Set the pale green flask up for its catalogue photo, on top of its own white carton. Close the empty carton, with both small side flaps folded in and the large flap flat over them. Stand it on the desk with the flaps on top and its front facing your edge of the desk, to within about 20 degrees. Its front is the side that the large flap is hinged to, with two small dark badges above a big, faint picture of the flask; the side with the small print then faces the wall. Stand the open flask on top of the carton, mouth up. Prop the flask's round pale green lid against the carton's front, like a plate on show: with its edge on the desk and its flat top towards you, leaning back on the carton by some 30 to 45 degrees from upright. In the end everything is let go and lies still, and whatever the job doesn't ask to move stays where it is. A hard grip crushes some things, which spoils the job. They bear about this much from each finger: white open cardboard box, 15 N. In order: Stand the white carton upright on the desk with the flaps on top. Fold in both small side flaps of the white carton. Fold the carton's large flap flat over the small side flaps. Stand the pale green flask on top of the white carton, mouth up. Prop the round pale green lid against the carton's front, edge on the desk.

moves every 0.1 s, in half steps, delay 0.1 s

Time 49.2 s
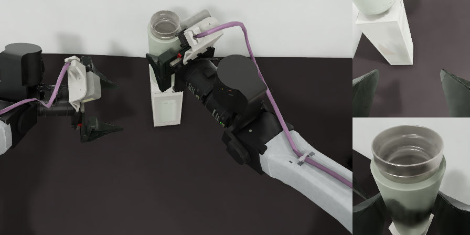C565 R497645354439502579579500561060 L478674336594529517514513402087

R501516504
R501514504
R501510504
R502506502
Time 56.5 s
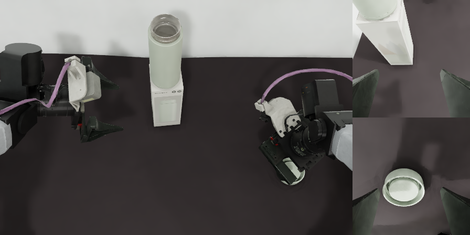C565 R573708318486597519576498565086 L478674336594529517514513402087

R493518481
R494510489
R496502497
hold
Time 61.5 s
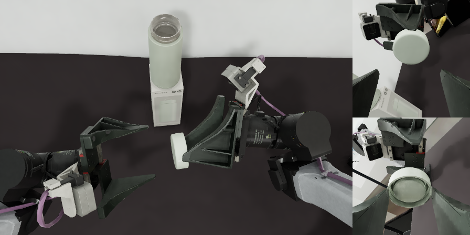C565 R507652306401487498489578561058 L495652303599484503513564424087

R499494504
hold
hold
hold
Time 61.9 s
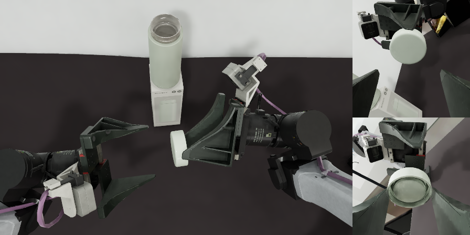C565 R507651306401486499489578562059 L495652303599484503513564424087

hold
L518496501
L534492502
L530486505
L529476517507496497500
L531468522509494495500
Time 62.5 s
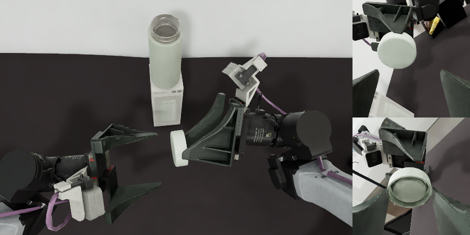C565 R507651306401486499489578562059 L498654300599486502510561421087

L535468522509496495500
L524472523509496495500
L522474522509494497500
L521474520507496497500
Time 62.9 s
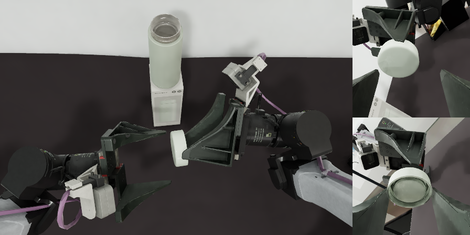C565 R507651307401486499489578562059 L502653301599486502510561421087

L523470518509496495500
L523470518509496495500
L525472519509496495500
L524474516509498495500
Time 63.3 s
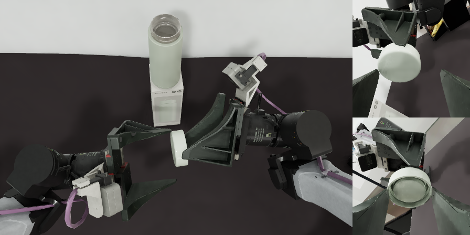C565 R507651307401486499489578562059 L504653302599486503511561422087

L520474514509500497500
R499502496 L516476511509500497500
R497502493 L517474509509502497500
R499502496 L512478510509500495500
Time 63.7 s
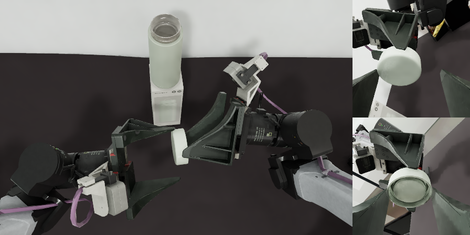C565 R507651307401486500489578562059 L506652302599486504511561422087

L510478512509500495500
L506484509507500497500
L503486505
L502492502
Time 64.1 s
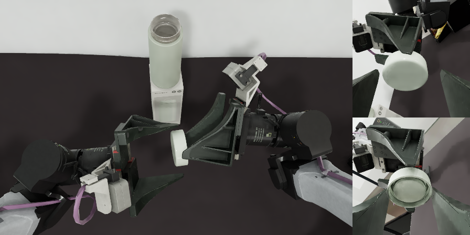C565 R507651307401486499489578562059 L507650303599485503512563423087

hold
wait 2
L502498500
L504496503
L504498501500500500460
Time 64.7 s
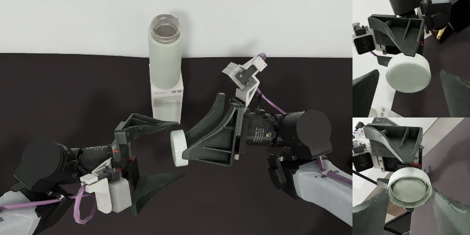C565 R507651307401486499489578562059 L507649304599485503512564424087

L502500500500500500460
L502502500498500500460
L502502500498500500460
L500502500498500500460
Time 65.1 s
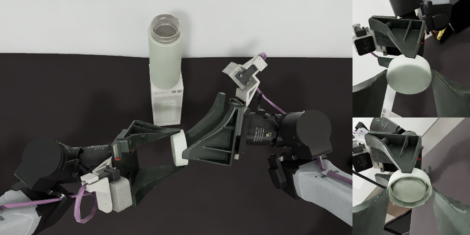C565 R507651307401486499489578562059 L508649304599485502512564424060

L500502500498500500460
hold
hold
hold
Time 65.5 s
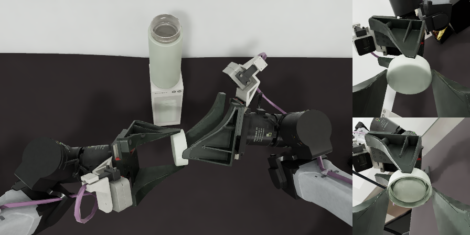C565 R507651307401486499489577562059 L508649304599485502512564424060

hold
R500500498500500500529
R500500498500500500529
R500500498500500500525
